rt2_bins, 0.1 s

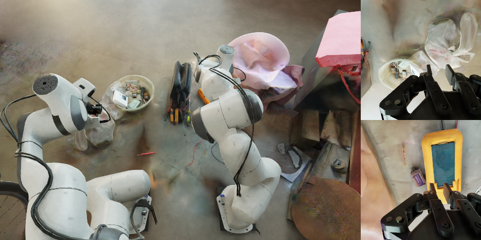R 619 -193 105, 7 0 -100, -32 95 -2, 21. L 315 406 335, 26 3 -97, -15 99 0, 31. Camera -120 32 1117, 46 -1 -89, -1 -100 1

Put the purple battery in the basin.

0 131 125 128 127 125 120 116 128 128 128 128 128 128 166
